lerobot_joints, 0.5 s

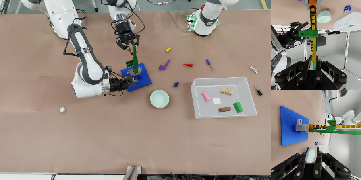R joints 47 41 -20 -95 85 108 137, 494 12 144, -32 81 -49, -24 43 87, 30. L joints -78 31 -3 -105 84 83 44, 385 12 302, 94 34 -1, -34 94 0, 17. Camera 871 50 1022, -35 -4 -94, 0 100 -4
{"right_j1.pos": 46.6, "right_j2.pos": 41.4, "right_j3.pos": -19.9, "right_j4.pos": -94.5, "right_j5.pos": 85.1, "right_j6.pos": 107.8, "right_j7.pos": 136.6, "right_grip.pos": 35, "left_j1.pos": -77.6, "left_j2.pos": 31.4, "left_j3.pos": -3.2, "left_j4.pos": -104.6, "left_j5.pos": 84.2, "left_j6.pos": 82.7, "left_j7.pos": 44.3, "left_grip.pos": 20}

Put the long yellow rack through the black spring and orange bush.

{"right_j1.pos": 46.6, "right_j2.pos": 41.4, "right_j3.pos": -19.9, "right_j4.pos": -94.5, "right_j5.pos": 85.1, "right_j6.pos": 107.8, "right_j7.pos": 136.6, "right_grip.pos": 35, "left_j1.pos": -77.7, "left_j2.pos": 31.9, "left_j3.pos": -3.2, "left_j4.pos": -104.2, "left_j5.pos": 84.2, "left_j6.pos": 82.5, "left_j7.pos": 44.2, "left_grip.pos": 0}
